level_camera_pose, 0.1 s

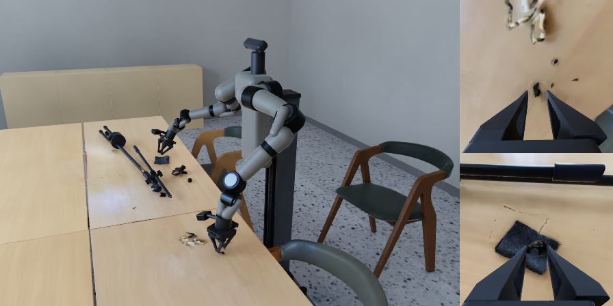R -392 784 2163, -47 82 -31, -56 0 83, 35. L -32 806 1232, -10 99 7, 62 1 78, 33. Base. Camera 832, 0 34 94, 100 0 0
R402696791453582469444500583035 L492701558490599507562501578033 B500500500

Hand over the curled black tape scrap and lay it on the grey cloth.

R402697791452582469444499583033 L492703558490599507562501578034
